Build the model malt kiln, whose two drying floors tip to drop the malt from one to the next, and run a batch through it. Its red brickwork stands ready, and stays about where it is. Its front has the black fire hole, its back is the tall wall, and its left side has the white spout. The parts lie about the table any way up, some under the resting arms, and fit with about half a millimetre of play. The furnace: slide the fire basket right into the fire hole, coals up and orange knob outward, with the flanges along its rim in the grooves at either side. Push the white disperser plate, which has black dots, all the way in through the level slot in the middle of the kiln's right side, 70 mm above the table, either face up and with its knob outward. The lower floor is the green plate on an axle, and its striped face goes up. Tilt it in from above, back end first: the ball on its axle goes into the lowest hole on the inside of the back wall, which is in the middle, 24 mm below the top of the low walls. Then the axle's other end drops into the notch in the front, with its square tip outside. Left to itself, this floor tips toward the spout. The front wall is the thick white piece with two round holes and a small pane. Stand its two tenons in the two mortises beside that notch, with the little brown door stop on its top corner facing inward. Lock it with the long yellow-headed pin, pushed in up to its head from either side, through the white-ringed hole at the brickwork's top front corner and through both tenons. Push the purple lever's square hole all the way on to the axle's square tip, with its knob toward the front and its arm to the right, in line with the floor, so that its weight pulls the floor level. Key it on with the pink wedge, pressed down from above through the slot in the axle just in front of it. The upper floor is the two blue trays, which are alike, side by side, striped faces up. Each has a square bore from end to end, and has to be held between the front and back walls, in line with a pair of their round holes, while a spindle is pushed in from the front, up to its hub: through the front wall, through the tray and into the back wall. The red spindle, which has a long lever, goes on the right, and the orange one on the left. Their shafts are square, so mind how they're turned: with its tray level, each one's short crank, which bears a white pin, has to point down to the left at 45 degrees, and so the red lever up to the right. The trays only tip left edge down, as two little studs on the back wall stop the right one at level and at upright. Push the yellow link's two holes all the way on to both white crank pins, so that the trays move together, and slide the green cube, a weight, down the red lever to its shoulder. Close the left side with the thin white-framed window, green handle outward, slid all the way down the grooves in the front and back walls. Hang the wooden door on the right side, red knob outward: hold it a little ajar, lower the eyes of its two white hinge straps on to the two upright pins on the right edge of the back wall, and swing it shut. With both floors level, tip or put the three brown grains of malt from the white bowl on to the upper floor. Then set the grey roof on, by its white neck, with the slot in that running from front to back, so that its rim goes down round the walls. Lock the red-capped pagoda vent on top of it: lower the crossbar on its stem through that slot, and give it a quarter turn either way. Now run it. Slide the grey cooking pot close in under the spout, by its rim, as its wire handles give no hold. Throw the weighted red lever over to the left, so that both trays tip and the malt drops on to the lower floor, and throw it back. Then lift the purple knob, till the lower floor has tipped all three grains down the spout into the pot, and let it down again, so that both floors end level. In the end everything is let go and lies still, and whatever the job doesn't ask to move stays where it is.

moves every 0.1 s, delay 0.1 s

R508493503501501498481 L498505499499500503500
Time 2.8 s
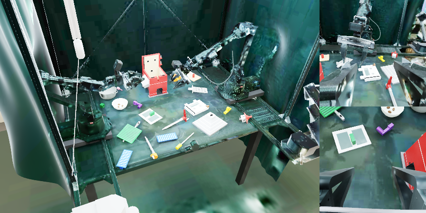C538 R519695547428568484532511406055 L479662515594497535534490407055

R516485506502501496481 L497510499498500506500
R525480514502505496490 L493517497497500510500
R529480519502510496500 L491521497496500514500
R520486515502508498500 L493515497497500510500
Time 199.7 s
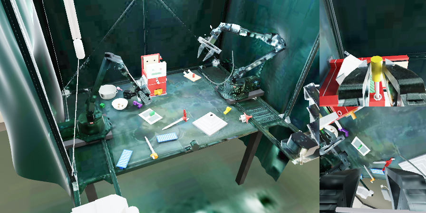C538 R562663571448581473415451519033 L468701568467499595501400499015

L500500500
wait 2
L502500501
L504499502
L506500503
L509500503
L508499503
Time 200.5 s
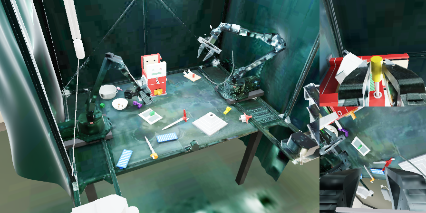C538 R562663571448581473415451519033 L469701568468499595501400499015

L508500503
L509500503
L508500503
L508500503
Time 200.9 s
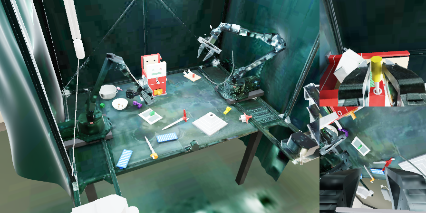C538 R562663571448581473415451519033 L472701569467499595501400499015

L509500503
L508499503
L508500503
L509499503
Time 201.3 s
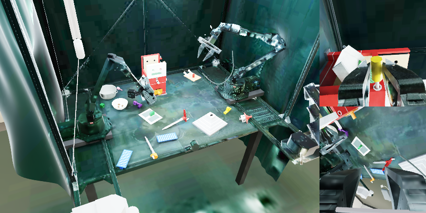C538 R562663571448581473415451519033 L474701570467499595501400499015

L508500503
L508500503
L509500503
L509500503
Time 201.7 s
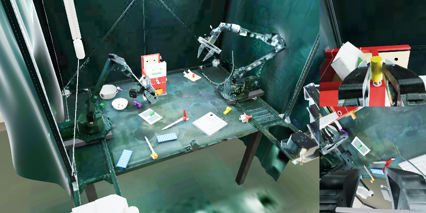C538 R562663571448581473415451519033 L476701571467499595501400499015

L506499503
L503500502
L502500501
L502499501
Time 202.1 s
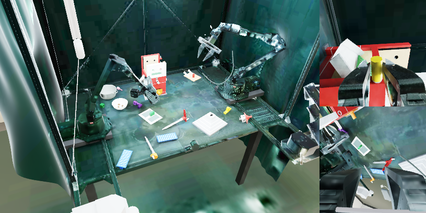C538 R562663571448581473415451519033 L478701571468499595501400499015

L502500501
L502500501
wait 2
L502499501
L503500501500498500490
L504500500
L503499500
L500500500
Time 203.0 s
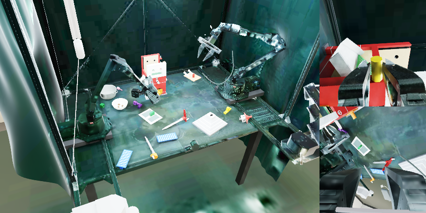C538 R562663571448581473415451519033 L478701571466499594501400499016

L500500500
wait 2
L499500500500500500540
L498499500501500499540
L498499500501500499532
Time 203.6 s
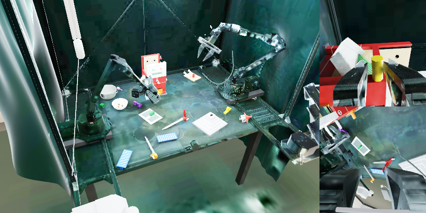C538 R562663571448581473415451519033 L479701571466499594501400500043

L498499500501499500512
L497500500
L497499500
L501499492
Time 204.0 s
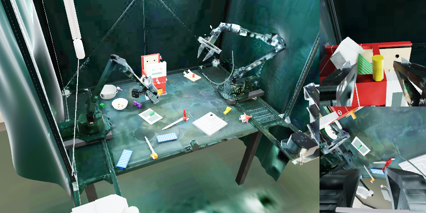C538 R562663571448581473415451519033 L479701571466499594501400499054

L504499485
L508499476500500497500
L510500472501501494500
L506500480502502487500
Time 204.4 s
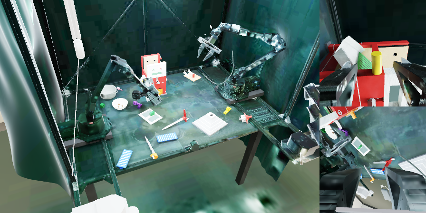C538 R562663571448581473415451519033 L481701565466499594498400499054

L501499490503502482500
L497499497502502479500
L496497499502502478500
L496497498502502478500
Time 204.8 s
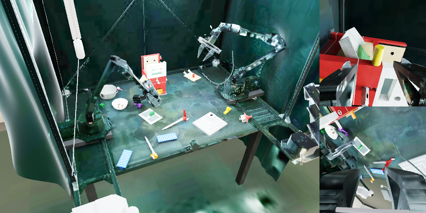C538 R562663571448581473415451519033 L482702562469503595474404495054

L496498498502502479500
L497497497502502478500
L498497497502502478500
L498497496501501478500
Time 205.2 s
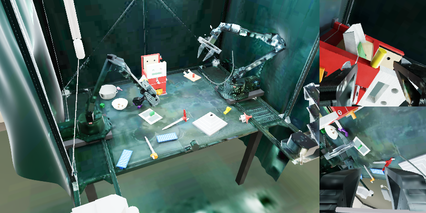C538 R562663571448581473415451519033 L481701562473508596449414493054

L497497497501501479500
L497497497501501478500
L497498496501501478500
L498498496500500478500
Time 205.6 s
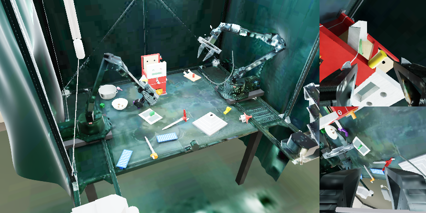C538 R562663571448581473415451519033 L480701561476513596428431492054

L498497496500500478500
L497497495500500478500
L497497495500499478500
L497498495500499478500
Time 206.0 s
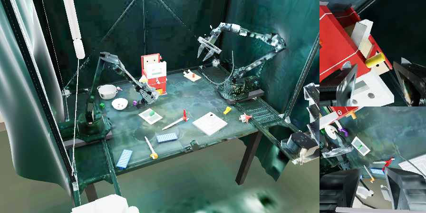C538 R562663571448581473415451519033 L479701560480519596412453491054

L497498495499499478500
L497498495499499478500
L497499495499498478500
L497499494499498478500
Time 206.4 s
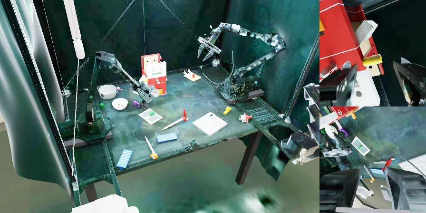C538 R562663571448581473415451519033 L478700559484524596403478489054

L497499494498498478500
L497499494498498478500
L497499494498497478500
L496500494498497478500
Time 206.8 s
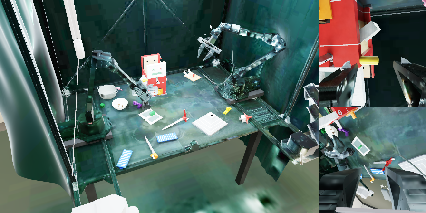C538 R562663571448581473415451519033 L477700558488529595401504486054

L496500494497497478500
L497500493497496478500
L497499493497496477500
L497500493497496478500
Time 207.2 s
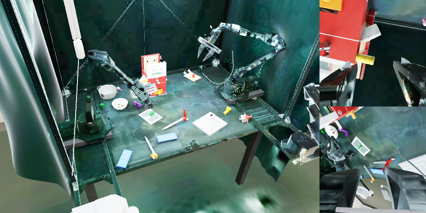C538 R562663571448581473415451519033 L476700556492534594406530481054

L496500493496496478500
L496500493496495478500
L496500493496495478500
L496501492496495478500
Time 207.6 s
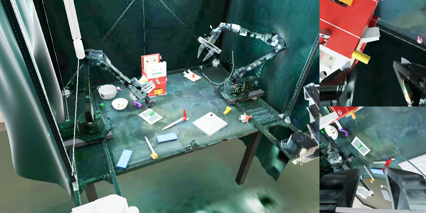C538 R562663571448581473415451519033 L474700554496539592419552475054

L496501492495494478500
L497501492495494479500
L496500493495494479500
L496501492494494479500
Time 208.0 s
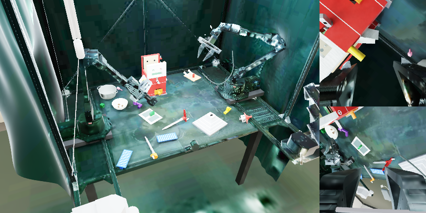C538 R562663571448581473415451519033 L473700552500543590437570467054

L496501492494494479500
L496501492494493479500
L497501491494493479500
L497501491493493479500
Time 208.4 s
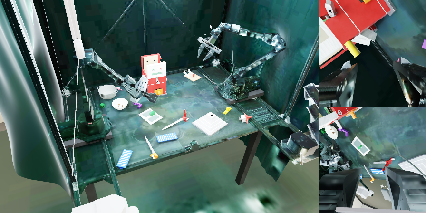C538 R562663571448581473415451519033 L471700549505548587459581458054

L497501491493493479500
L496502491493492479500
L495502491493492480500
L496502491493492481500
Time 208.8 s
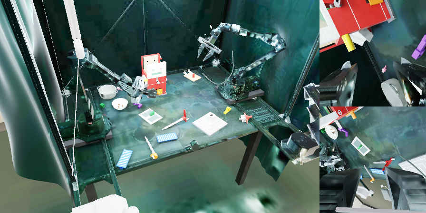C538 R562663571448581473415451519033 L470701547509553584484584449054

L496502490492492480500
L496503490492491480500
L496505490491491481500
L496506490491491481500
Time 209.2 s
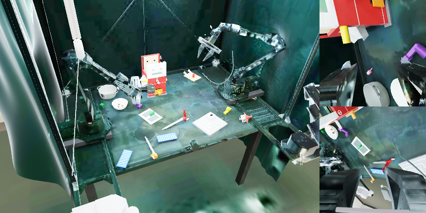C538 R562663571448581473415451519033 L468701544514557581510581442054

L496508490491491481500
L496509491491490481500
L496511490491491482500
L495512490491490483500
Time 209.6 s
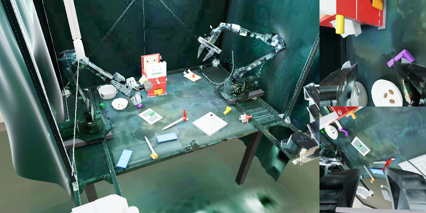C538 R562663571448581473415451519033 L467704541518561577535569437054

L495512490491490483500
L496513490490490483500
L496514489490491483500
L496514490490490483500
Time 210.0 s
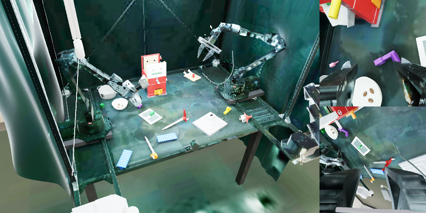C538 R562663571448581473415451519033 L465708537523565573557552436054

L495514490490490484500
L495515490489490485500
L494516490489490485500
L494517491489489485500
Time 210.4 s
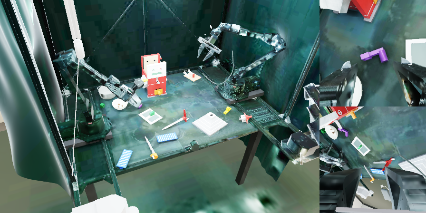C538 R562663571448581473415451519033 L464712534528568568573531439054

L494518491489489485500
L496519496490490488500
L496520500492492492500
L496520502494493494500
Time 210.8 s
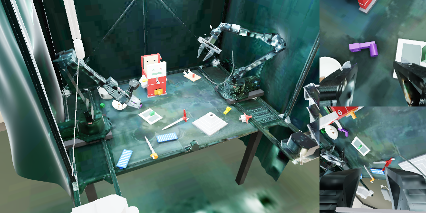C538 R562663571448581473415451519033 L464717531532570564584510447054

L496514502496496497500
L497511503
L498510505
L499511505
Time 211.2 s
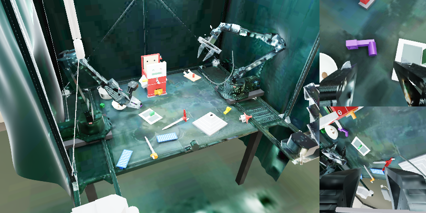C538 R562663571448581473415451519033 L464721532534570563585505448054

L499511505
L500510506
L501508506
L500506504
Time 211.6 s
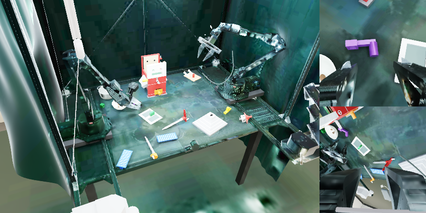C538 R562663571448581473415451519033 L464723534533571562585506448054

L500503503
L500502502
L500502502
L500502502
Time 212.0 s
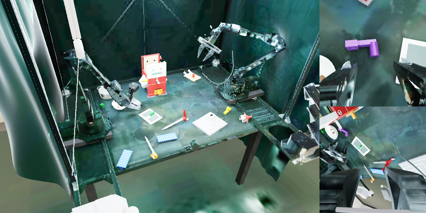C538 R562663571448581473415451519033 L465724534533571562585506448054

L499502502
hold
hold
hold
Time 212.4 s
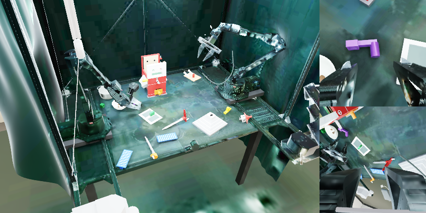C538 R562663571448581473415451519033 L464724534532571562586506449054

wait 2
L502502502500499501483
L503504504500499501483
L502503504500500500490
L501504505
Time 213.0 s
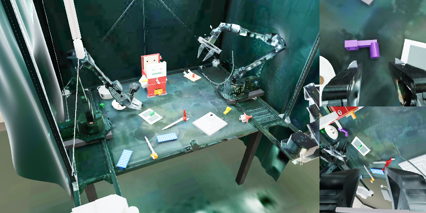C538 R562663571448581473415451519033 L465725535531572562586506450038

L502505505500500500500
L502503503
L502503504
L503504504501500500500
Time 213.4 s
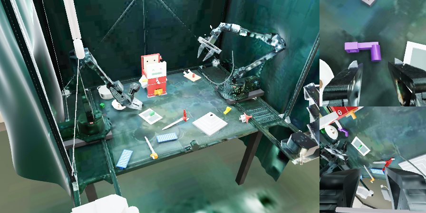C538 R562663571448581473415451519033 L466727536531572562587506450038

L502503504
L502503504
L502503505500499500500
L501503504
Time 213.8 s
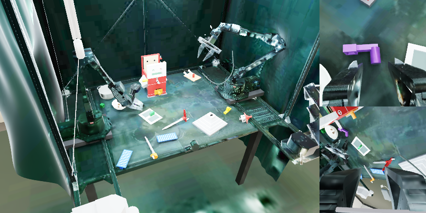C538 R562663571448581473415451519033 L466728538531572563587506451038

L502503505
L503504505
L502503504
L501503504
